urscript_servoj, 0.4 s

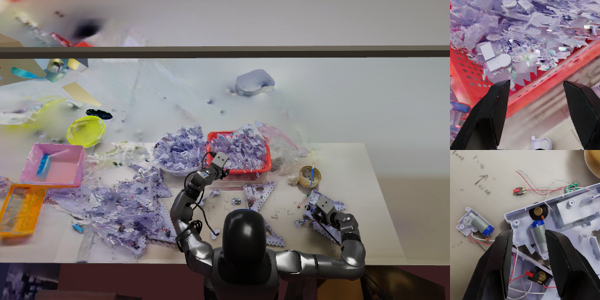R joints -4 -88 21 15 55 -2 49, 243 -317 62, 46 41 -79, 71 -70 5, 29. L joints -75 47 -36 13 -68 67 10, 409 88 125, 62 -34 -70, -52 -85 -5, 49. Camera -120 45 1102, 54 3 -84, 5 -100 -1
servoj([-0.0709, -1.5412, 0.3608, 0.2644, 0.9573, -0.0275, 0.8489]) # right
rq_move(164) # right
servoj([-1.3096, 0.8211, -0.6286, 0.2242, -1.1838, 1.1658, 0.1702]) # left
rq_move(103) # left

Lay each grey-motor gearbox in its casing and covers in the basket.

servoj([0.1691, -1.5804, 0.2734, 0.1347, 1.1243, -0.1238, 0.6392]) # right
rq_move(147) # right
servoj([-1.3598, 0.9107, -0.7991, 0.1669, -1.0534, 1.1087, -0.1594]) # left
rq_move(101) # left
